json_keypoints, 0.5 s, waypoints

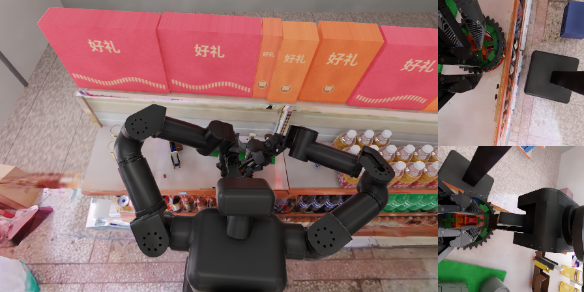R 338 -16 57, -26 62 -74, 92 38 -1, 22. L 325 36 52, 1 1 -100, -20 98 1, 14. Camera -167 46 1088, 53 3 -85, 8 -100 1
{"right": {"points": [369.5, -90.9, 145.4, 318.9, -24.4, 56.8, 357.4, -8.5, 56.6]}, "left": {"points": [323.8, 34.4, 171.7, 321.9, 52.8, 51.9, 328.8, 19.5, 51.5]}}

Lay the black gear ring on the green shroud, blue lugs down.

{"right": {"points": [369.4, -90.9, 145.4, 323.7, -22.4, 56.8, 352.4, -10.6, 56.6]}, "left": {"points": [330.5, 36.3, 169.6, 331.4, 47.8, 49.8, 333.1, 27.8, 49.6]}}
